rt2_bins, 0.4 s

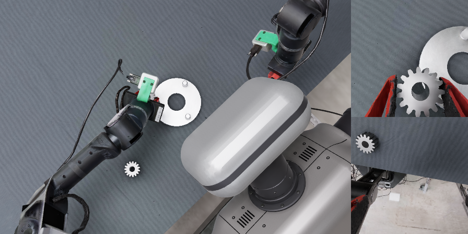R 175 -274 176, -20 2 -98, 18 -98 -6, 96. L 381 7 64, 26 -49 -83, -89 -45 -1, 42. Camera 151 125 1207, 12 -12 -99, -69 -72 0

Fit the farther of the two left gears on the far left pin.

0 128 128 128 128 128 128 0 123 125 129 128 128 128 255
